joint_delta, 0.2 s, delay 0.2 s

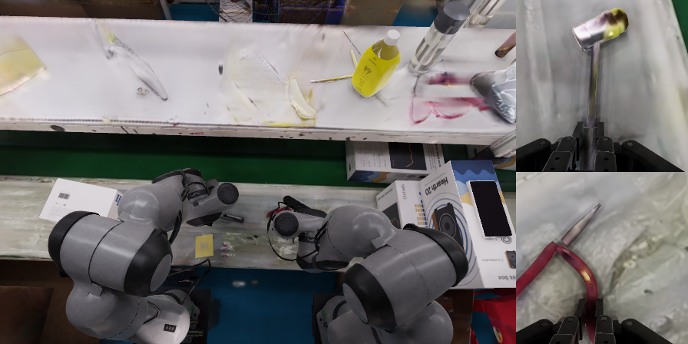R joints 20 7 8 -159 -58 167 114, 320 -110 17, 19 -11 -98, -51 -86 0, 14. L joints -8 10 -11 -153 48 153 -142, 367 206 16, 7 31 -95, 98 -21 0, 17. Camera 73 2 1204, 37 1 -93, 3 -100 0

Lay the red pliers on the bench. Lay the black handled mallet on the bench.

R495505500502500504500486 L495489504485497504498483
